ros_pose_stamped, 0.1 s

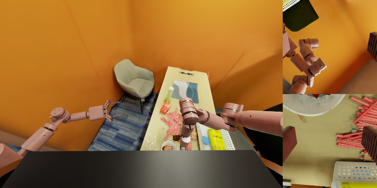R 219 -254 145, -4 -18 -98, 98 -20 0, 70. L 408 141 284, 22 -98 0, 80 18 57, 81. Base. Camera 60 0 795, 69 0 -73, -1 -100 0
right_pose: {position: {x: 0.2188, y: -0.2542, z: 0.1446}, orientation: {x: 0.772, y: 0.628, z: -0.074, w: 0.057}}
right_gripper: {position: 0.0703}
left_pose: {position: {x: 0.4079, y: 0.1405, z: 0.2844}, orientation: {x: 0.586, y: 0.395, z: -0.258, w: 0.659}}
left_gripper: {position: 0.0811}
base: {forward: 0.0000, left: 0.0000, turn_left: 0.000}

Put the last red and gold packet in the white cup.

right_pose: {position: {x: 0.2320, y: -0.3101, z: 0.1450}, orientation: {x: 0.766, y: 0.632, z: -0.093, w: 0.073}}
right_gripper: {position: 0.0706}
left_pose: {position: {x: 0.4080, y: 0.1405, z: 0.2846}, orientation: {x: 0.585, y: 0.396, z: -0.257, w: 0.659}}
left_gripper: {position: 0.0814}
